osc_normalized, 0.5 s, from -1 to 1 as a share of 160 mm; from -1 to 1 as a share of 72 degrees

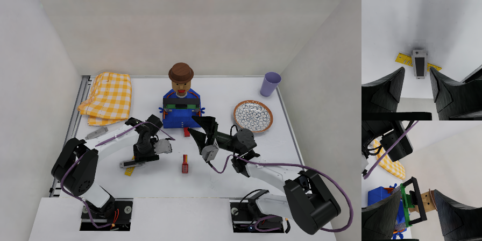R 265 -43 251, 25 96 15, 31 -22 92, 61. L 216 185 48, 1 -1 -100, -98 -19 -1, 48. Camera -139 -17 935, 53 2 -85, 1 -100 -2

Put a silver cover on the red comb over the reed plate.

[0.000, 0.000, 0.000, 0.000, 0.000, 0.000, -0.30, -0.001, 0.003, -0.068, 0.000, 0.000, 0.000, 0.00]
